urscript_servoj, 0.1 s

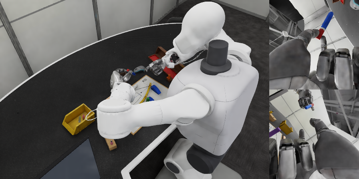R joints 84 -45 -30 70 13 43 7, 447 -103 192, -25 90 35, -40 -43 81, 31, tips -53 -76 196, -49 -115 196, -28 -79 95, -8 -80 88, 11 -87 81. L joints 125 -62 -54 118 -13 -31 11, 445 86 301, 11 -96 -26, 93 20 -32, 10, tips -44 90 186, -45 110 188, -26 85 90, -5 87 85, 13 92 75. Camera -201 729 1111, 47 -50 -73, -73 -68 0
servoj([1.4666, -0.7918, -0.5184, 1.2266, 0.2307, 0.7544, 0.1244]) # right
rq_move(172) # right
set_thumb([-0.053, -0.076, 0.196]) # right
set_index([-0.049, -0.115, 0.196]) # right
set_middle([-0.028, -0.079, 0.095]) # right
set_ring([-0.008, -0.080, 0.088]) # right
set_little([0.011, -0.087, 0.081]) # right
servoj([2.1772, -1.0746, -0.9363, 2.0604, -0.2318, -0.5344, 0.2002]) # left
rq_move(229) # left
set_thumb([-0.044, 0.090, 0.186]) # left
set_index([-0.045, 0.110, 0.188]) # left
set_middle([-0.026, 0.085, 0.090]) # left
set_ring([-0.005, 0.087, 0.085]) # left
set_little([0.013, 0.092, 0.075]) # left

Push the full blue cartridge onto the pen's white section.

servoj([1.3864, -0.8707, -0.4875, 1.4154, 0.3681, 0.6758, 0.2587]) # right
rq_move(166) # right
set_index([-0.049, -0.114, 0.196]) # right
servoj([2.0087, -0.9049, -0.7901, 2.0109, -0.0813, -0.6140, 0.2863]) # left
rq_move(255) # left
set_thumb([-0.044, 0.089, 0.186]) # left
